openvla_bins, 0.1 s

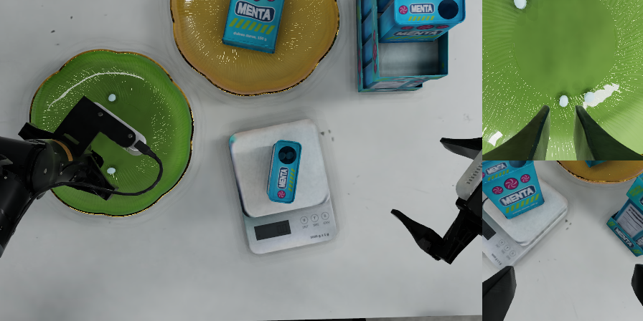R 227 25 642, -51 -35 79, 56 -83 1, 99. L -222 -2 757, 5 -2 100, 80 60 -2, 19. Camera 805, -2 0 -100

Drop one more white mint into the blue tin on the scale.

128 128 128 128 128 128 255 128 128 128 128 128 128 51
